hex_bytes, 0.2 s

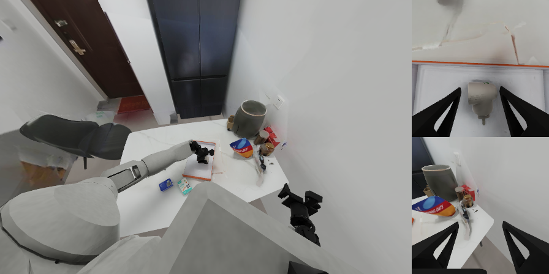R 444 595 111, 49 34 80, 86 -2 -51, 89. L 22 865 397, 50 87 -6, -12 0 -99, 74. Base. Head 31 55. Camera 909, 1 82 58, 100 -2 0

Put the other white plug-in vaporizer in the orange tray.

8008008008008008000238AF8336AB7DA80782B1ED800800800800800
